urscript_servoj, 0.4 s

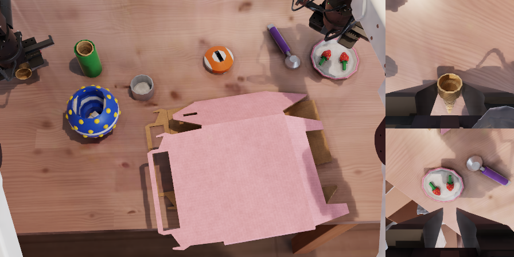R joints 7 135 128 -70 16 44, 509 -278 118, 24 -22 -95, 63 78 -2, 20. L joints 6 136 114 -56 -3 -15, 502 368 36, 18 7 -98, -38 92 0, 33. Camera -2 29 885, 39 -2 -92, -4 -100 0
servoj([0.1261, 2.3589, 2.2267, -1.2163, 0.2756, 0.7766]) # right
rq_move(196) # right
servoj([0.1006, 2.3657, 1.9980, -0.9845, -0.0511, -0.2688]) # left
rq_move(158) # left

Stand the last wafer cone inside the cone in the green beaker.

rq_move(197) # right
servoj([0.1009, 2.3585, 1.9994, -0.9958, -0.0512, -0.2686]) # left
rq_move(169) # left
